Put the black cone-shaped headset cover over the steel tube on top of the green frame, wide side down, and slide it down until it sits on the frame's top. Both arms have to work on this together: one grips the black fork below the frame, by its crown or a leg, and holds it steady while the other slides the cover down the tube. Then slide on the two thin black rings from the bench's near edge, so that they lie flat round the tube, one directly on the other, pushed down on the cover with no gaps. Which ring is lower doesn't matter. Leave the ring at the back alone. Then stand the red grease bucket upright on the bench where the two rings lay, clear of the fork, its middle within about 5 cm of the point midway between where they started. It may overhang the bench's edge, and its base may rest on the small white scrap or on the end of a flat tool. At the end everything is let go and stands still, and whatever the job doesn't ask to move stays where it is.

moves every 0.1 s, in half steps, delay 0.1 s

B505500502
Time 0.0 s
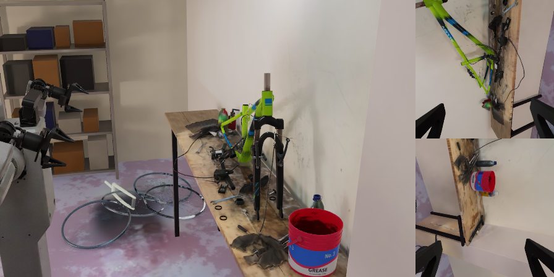C520 R383645611590540517540409502089e322697523 L356645771591539515462592492090e269695834 E500518

L500496502 B510500501
L500496502 B515500500
B518501500
B520501500
B520501500
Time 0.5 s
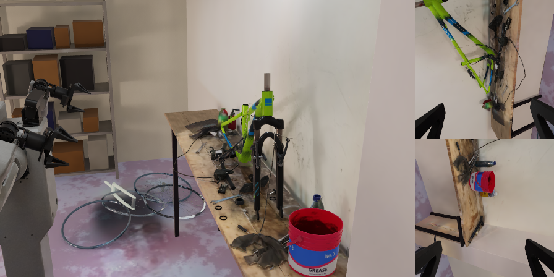C520 R387645612590540517540409502089e326697524 L360645772591539515462592492090e272695835 E500518

B520501500
B520501500
B520501500
B519501500
B519502500
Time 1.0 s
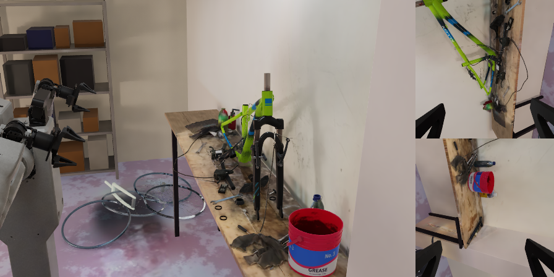C520 R393645613590540517540409502089e332697525 L366645773591539515462592492090e278695836 E500518

B519502500
B519502500
B520502500
B520502500
B520502500
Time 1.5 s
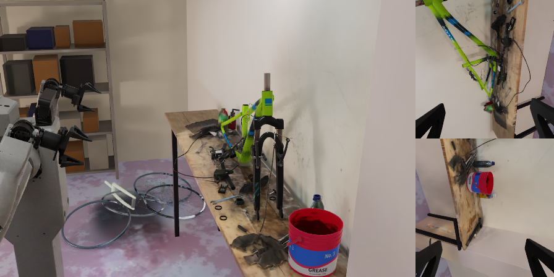C520 R399645614590540517540409502089e337697526 L372645774591539515462592492090e284695837 E500518

B520502500
B520502500
B519502500
B519502500
B519502500
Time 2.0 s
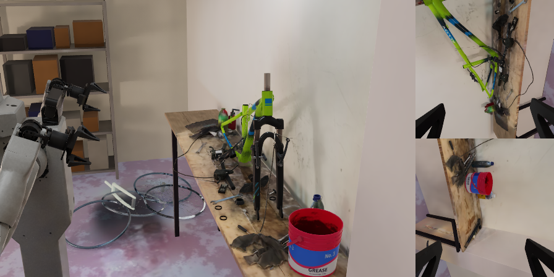C520 R405645615590540517540409502089e344697527 L378645775591539515462592492090e290695838 E500518

B520502500
B520502500
B520502500
B520502500
B519502500
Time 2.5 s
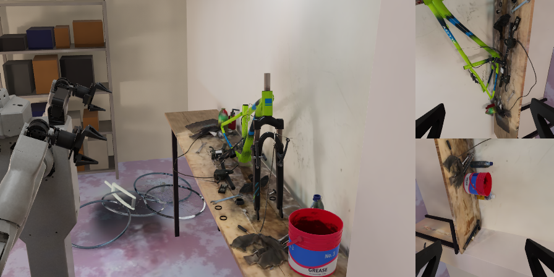C520 R411645616590540517540409502089e350697529 L384645776591539515462592492090e297695840 E500518

B519502500
B519502500
B520502500
B520502500
B520502500
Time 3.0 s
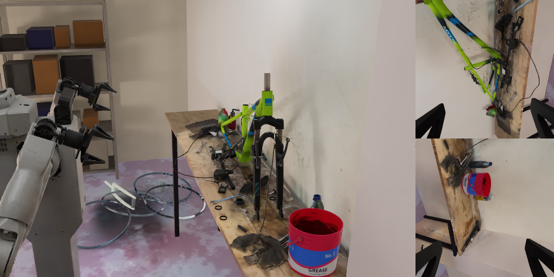C520 R417645618590540517540409502089e356697530 L390645777591539515462592492090e302695841 E500518

B520502500
B519502500
B519502500
B519502500
B520502500
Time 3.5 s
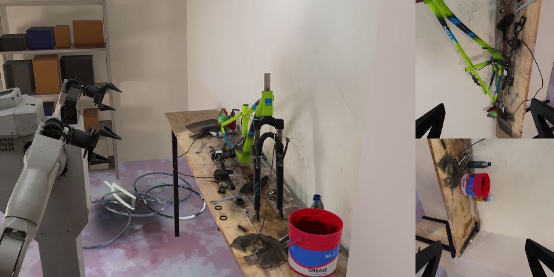C520 R422645619590540517540409502089e361697531 L396645779591539515462592492090e308695842 E500518

B520503500
B520503500
B520503500
B519502500
B519502500
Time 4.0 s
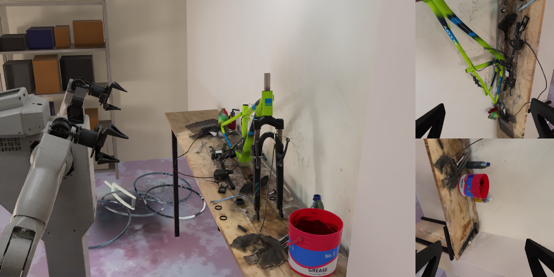C520 R428645620590540517540409502089e367697532 L402645780591539515462592492090e314695843 E500518

B519502500
B520502500
B520502500
B520502500
B520502500
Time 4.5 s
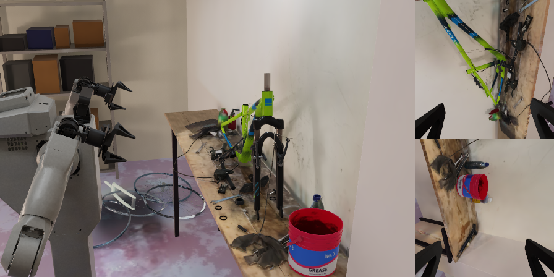C520 R435645621590540517540409502089e374697534 L408645781591539515462592492090e320695845 E500518

B519502500
B519502500
B519502500
B520502500
B520502500
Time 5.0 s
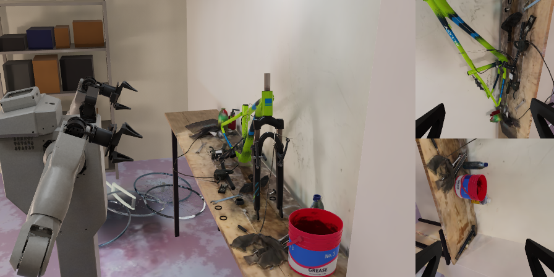C520 R440645623590540517540409502089e379697535 L413645782591539515462592492090e326695846 E500518

B520502500
B520502500
B519502500
B519502500
B519502500
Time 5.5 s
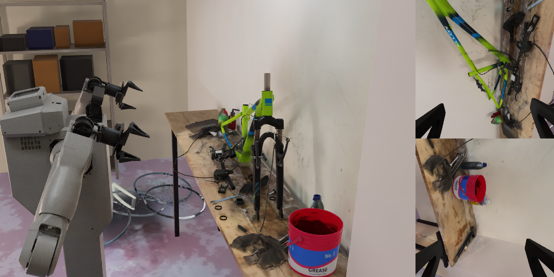C520 R446645624590540517540409502089e385697536 L419645784591539515462592492090e332695847 E500518

B520502500
B520502501
B520502500
B520502500
B514502500
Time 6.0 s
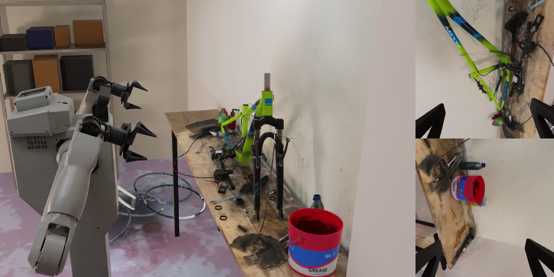C520 R452645625590540517540409502089e390697537 L425645785591539515462592492090e337695848 E500518

B509502500
B505502500
hold
hold
hold
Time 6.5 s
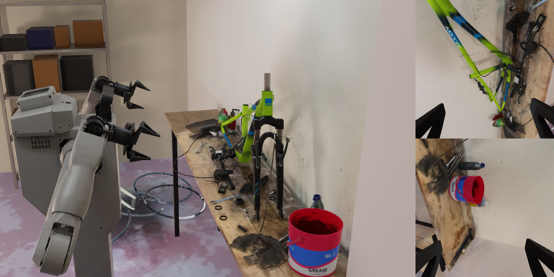C520 R455645626590539518539408502089e392700538 L428645785591538515463593492090e338700847 E500518

hold
R513508504509498497500 L513518506492502497500
R529516507517498495500 L529536511483504493500
R537526508523498494500 L535556518475504492500
R537526508526496492500 L537562521473504491500
R535524508525496494500e475558518 L535558518475504492500
R535522506525498494500e476556520 L535558518475504492500e461590443
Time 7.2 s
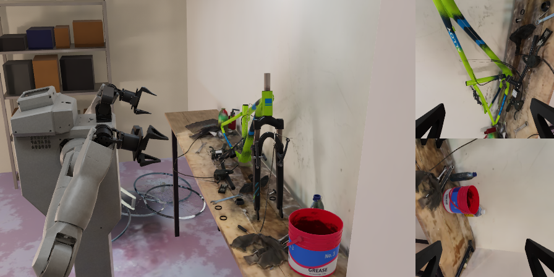C520 R464649628592529527534407486089e390710541 L437655789595532506470593477090e334716840 E500518

R539528509523496496500 L537558519475504490500e462588439
R536528512523496496500 L535562518475504494500
R535520508526498492500 L535558518475504494500
R537520508526496492500 L539554521473504491500
R535522508523496494500 L539556519475504494500
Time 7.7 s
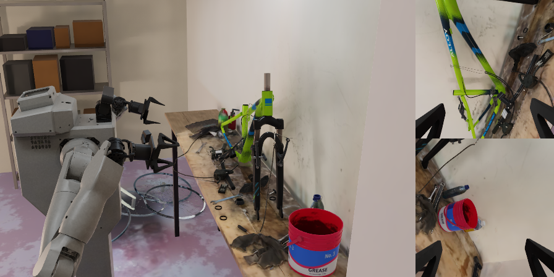C520 R474655631592518534529410468089e386724548 L447669792597524495476589460090e328735826 E500518

R537518508525496494500 L542556517474502496500
R539516511525496494500 L544554514474502498500
R541516511525496494500e495542528 L547556510474502500500
R524508504515498494500e492520513 L527530507484500499500
R527512511515498496500 L530528505484500501500
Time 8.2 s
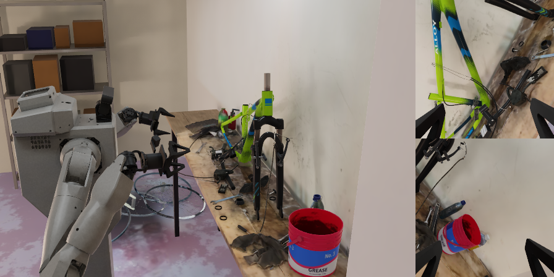C520 R483660634592505540526416452089e386735555 L458683795597521489477578443090e327745817 E500518

R537516523521498497500 L542538501479502503500
R546520530525494498500 L553552497473504503500
R526502513515498496500 L532526505484500501500
R529500519516498499500 L530522503485500504494
R540504537523496498500 L543534495481500507494
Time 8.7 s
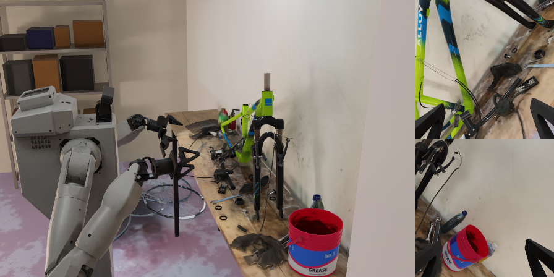C520 R491662639591496541524424440089e391741560 L467691795597521485475568432087e333749814 E500518

R548510549524494500500 L555544489476502510500
R547498543522496500495e559514524 L552536493478500510500
R544494550520496499495e567508526 L550530490480500511500
R543496554518496501500 L551532486480500513500
R543492556518494503500 L553530487480500513494
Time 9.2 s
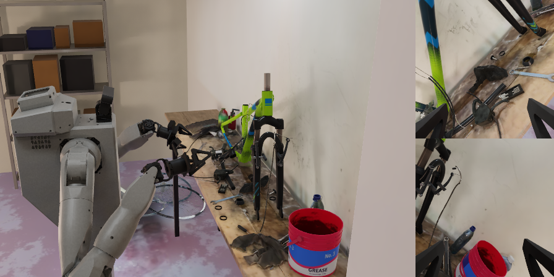C520 R504666655588490546530438428084e406746569 L481704790593530478466548419082e344753814 E500518

R541486558518494503500 L553526487480500513494e555502509
R542486560518496503500 L551526486481502515500e553500511
R540484564517496505492 L552532483483504515500
R537484565517494507492e577506558 L556530481483502513500
R535482565515494507500e574500555 L557532475481502515500
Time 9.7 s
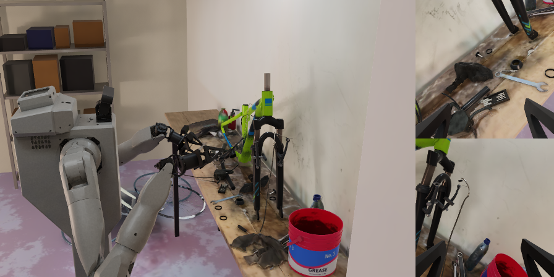C520 R513666671587489549538451422076e423750583 L494714785588539471459529413077e358754815 E500518

R536482563511496506500 L557532473483506515494e558496506
R537482559513496504500 L557528473486506512494e556488514
R533484567515494505500 L557528477490506512500
R521490540510496504500e535496532 L536512492493502507500
R521490540508496503493e536492528 L535510486495504507500
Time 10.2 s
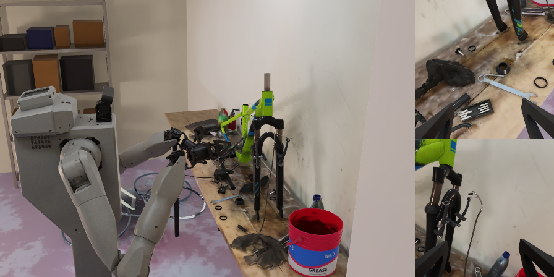C520 R521664685585489551543460419076e435751597 L506722779582545464454515413071e369754815 E500518

R529492546507498505493 L544524471494508509500e542484513
R539486557511498506500 L553534461492512513500e554480515
R518492548509494506500 L535512486495506505500
R519492544510496504500e529492531 L538504492500506502500
R528494549509498506500e533488534 L543520473499512506500e544476516
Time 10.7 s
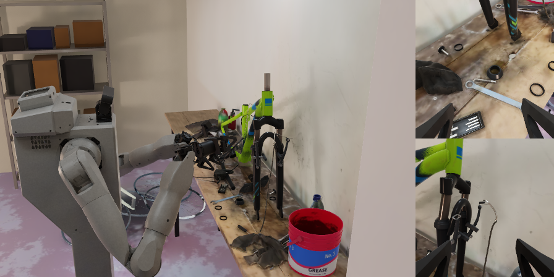C520 R526663695585489552547468418069e443751608 L514728773576548457447507416071e379751816 E500518

R535492565509496508500 L552532458498514510500e556472514
R519488542508496503500 L535510484499506504500
R516492547506496503495 L537502488500506500500
R523498557505498507495e530484540 L544516471502512502500
R533494569507498507500e538480551 L552532456501516506500e562470505
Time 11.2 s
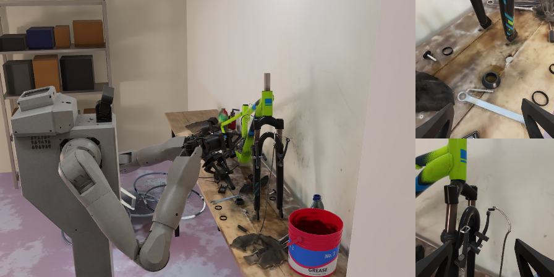C520 R534663708584491553550475417064e449749617 L524737764568553449438504422071e389747817 E500518

R516488547504496503500 L535510476500510502500e541472511
R515488541502500502500 L535500484500510502500
R522496548499502506500 L546510480502512502500
R526496563499504508500e536472549 L555526465503514507500
R510494550e528474523 L536510470499508504500
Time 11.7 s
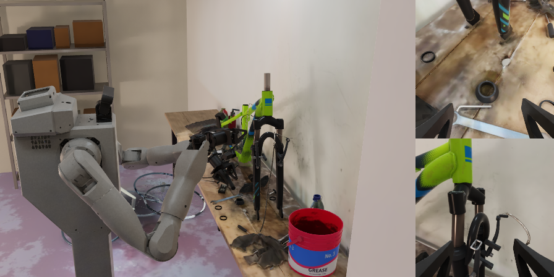C520 R539663721585495553550479416064e456745627 L533745756558557442429500429071e399743817 E500518

R508490536498500502500 L526512480500504500500
R518492523498504502500 L523524486500504500500e519492495
R517496531 L521540485502504502500e519492497
R506498538497500504500e522476512 L516530489500504502500
R502498525e521474496 L513508494
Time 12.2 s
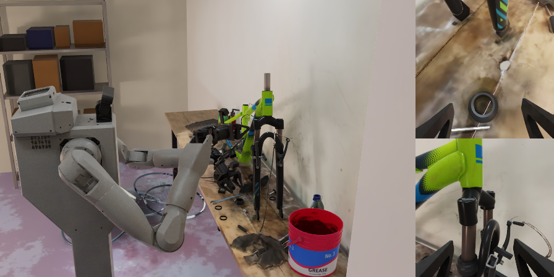C520 R541662730585498552551479416064e461741633 L538752751555558440426500432071e406742814 E500518

R508492514 L509506495
R514492502498504500500 L505512495
R510500512 L503516494
R505498515498502502500e520472489 L503516494
R503498519e523468486 L503516496
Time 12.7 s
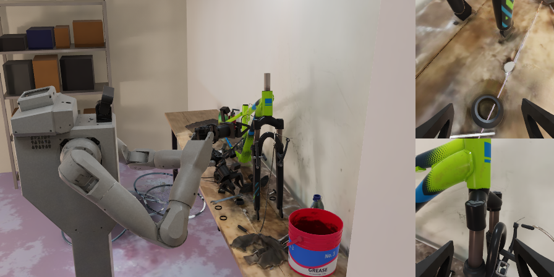C520 R543662734586501551550478416064e464737633 L540754751555558440426500432071e407742813 E500518

R505492515 L503516494e501494504
R514488500500504498500 L501516494e501494504
R508498501 L498510498
Re508486489 L505494507
Re508486489 L503496507
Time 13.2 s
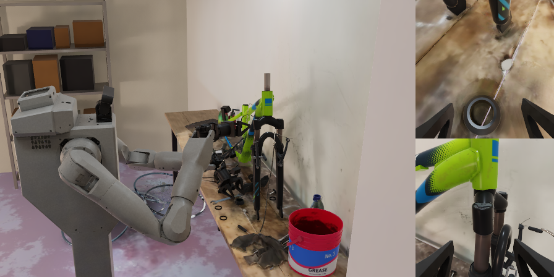C520 R544662736586501551550478416064e467733633 L540757749555558439426499433071e407742813 E500518

L501498504
R503498496
R503500496
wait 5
R515502507 L504512499
R530504513500502502500 L509522497
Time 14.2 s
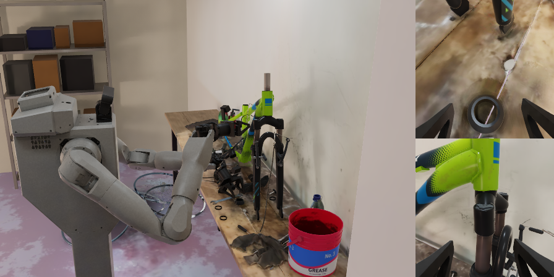C520 R546662737586502551550478416064e468730632 L540758750555558440426500432071e407742813 E500518

R540502515 L509530495
R535498522e523464498 L505532493
R526498527e523460494 L502526490
R526494517 L501522494
R522490500 L501514496
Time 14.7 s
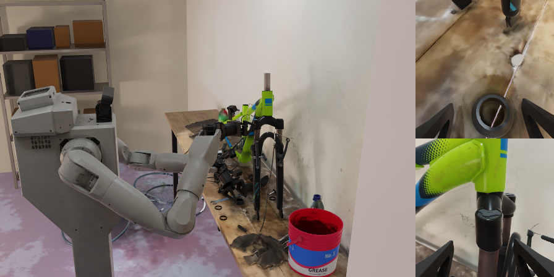C520 R552663742586502551550478416064e471725632 L542762750555557439426500432071e408743812 E500518

R517496505 L499516496
R514498511e513476494 L497518495
R514496511e514472490 L497518495
R507496505 L495516495
R510496500 L497512495
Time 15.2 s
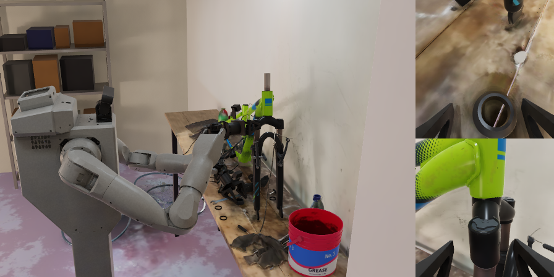C520 R556663743586502551550478417064e474721632 L542764750555557439426500432071e407743811 E500518

R511500504 L497508493
R513500508e511480496 L497506493
R508496510e511476494 L497506493
R503494505 L497506495
R504496499 L499506496
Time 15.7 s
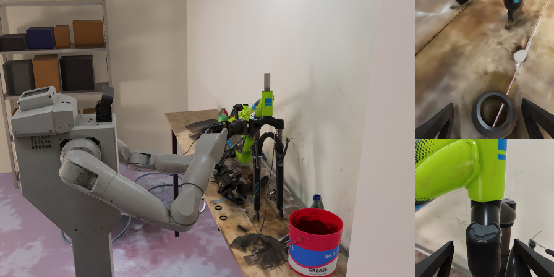C520 R558663745586502551550477417064e475718631 L542765750555557439426500432071e407743811 E500518

R502500498500500500494 L498504498500502500494
R502500500500500500494 L500502498500502500494
R500498500500500500488 L500500500500500500488
R500498500500500500488 L502498502500500500488
R500500500500500500488 L500498500500502500488
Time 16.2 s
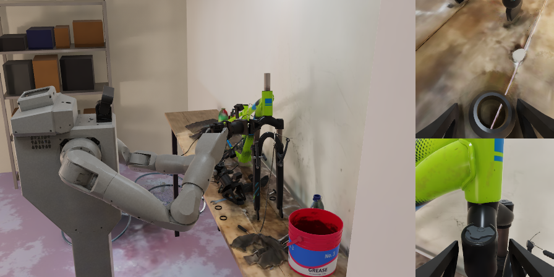C520 R559663744586502551550478416045e475718631 L542765750555557439426500433052e407743811 E500518

R500500500500500500488 L500498500500500500488
R500500500500500500488 L500502502500500500488
R500500498498502500488 L500502500500500500488
R501500496498502500488 L500500500500500500494
R503500496498502500494 L500500500500500500494
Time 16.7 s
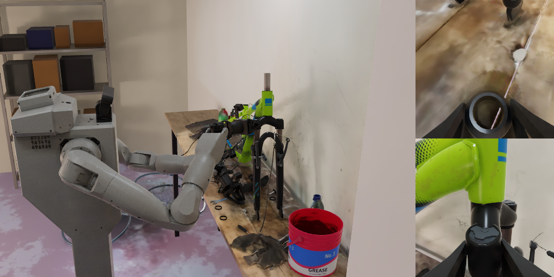C520 R558663745585502552551478417035e475718631 L542765750555557439426500433047e407743811 E500518

R503500496498502500494 L500500500500500500494
R501500496498502500494 L500500500500500500504
R500500498500502500504
hold
hold
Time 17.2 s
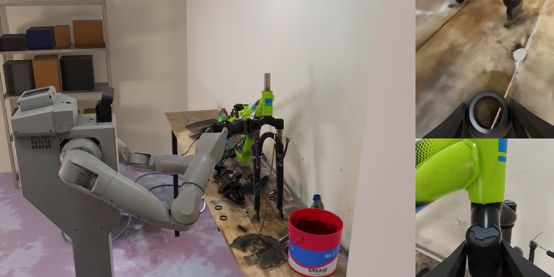C520 R558663745586502552551478417035e476718631 L542765750555557439426500433047e407743811 E500518

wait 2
L500472500
L500444500
L490410512498496498500
L485380528497492493500
L469382547495488491500
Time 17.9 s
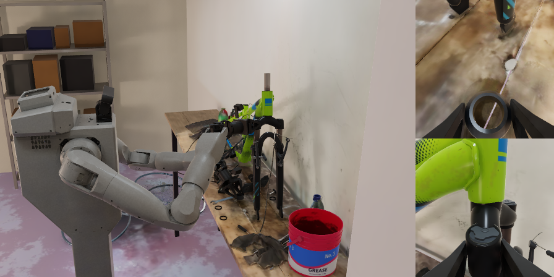C520 R558663745586502551551478417035e475718631 L540751751557556440427499431047e406742814 E500518

L458404556495486493500
L448418552495486495500
L445426549496484497500
L449418546495486495500
L456408545493488493500
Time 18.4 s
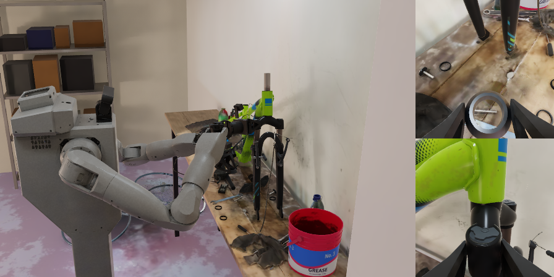C520 R558663745586502551551478417035e475718631 L530725765568549446438500422047e397738822 E500518

L466404545495490493500
L471402540495492493500e483462540
L482396535495494493500e495450542
L487388538497496491500
L499370538496496489500
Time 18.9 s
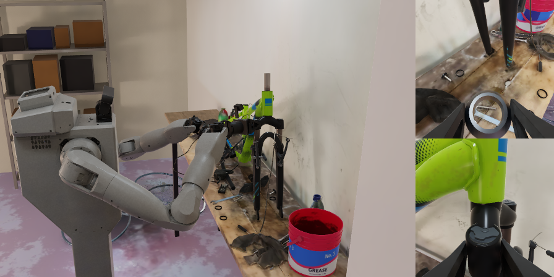C520 R558663745586502551550478417035e475718631 L524701776574543449444499417047e394731829 E500518

L504372525494500491500
L511378518495504491500e533426534
L518378527497504491500e533418534
L520366534498504489500
L519354530494504489500
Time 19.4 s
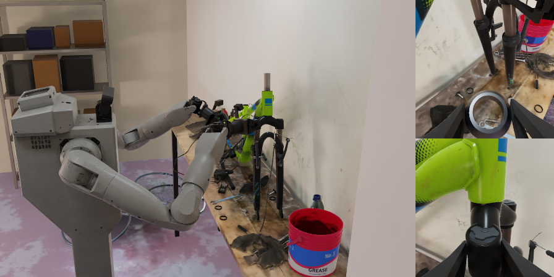C520 R558663745586502551550478417035e475718631 L527674781575536445442499419047e401717834 E500518

L520354524494506489500e544414518
L521356520494506491500e544410516
L526348523494506489500e552406507
L533334520492506488500e561402499
L543326510488508490500e575396487
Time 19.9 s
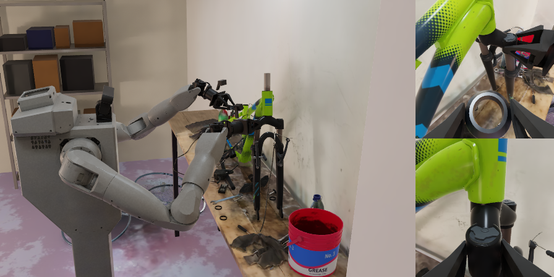C520 R558663745586502551550478417035e475718631 L533648785575530441439498421047e411701836 E500518

L534362504490508490500e554412491
L544358493489510492500e566408481
L555352485487510494500e581402467
L569340480483510493500e591396453
L581338466481512495500e602388437
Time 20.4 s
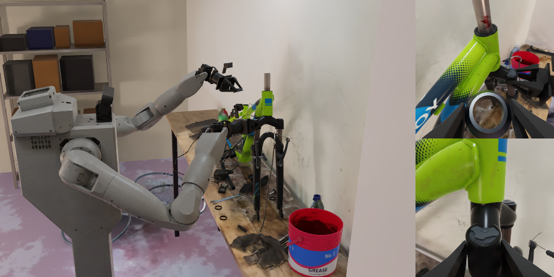C520 R558663745586502551550478417035e475718631 L542627785573523436435494424047e423686832 E500518

L562372468485510495500e575406452
L572372460485510495500e579400441
L579370455482512497500e584394427
L586366452480512497500e589388410
L576388450482510497500e573402417
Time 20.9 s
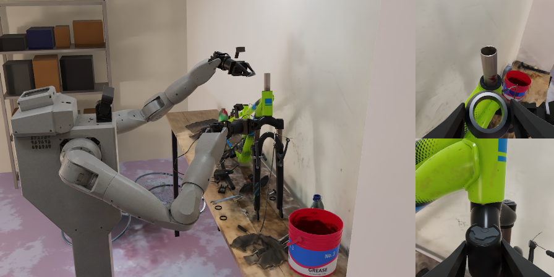C520 R558663745586502551550478417035e475718631 L556608781569516430431487429047e435671823 E500518

L559418452486508498500e555422430
L538444460490506496500e535446451
L521464473494506497500
L512480490
L509498497
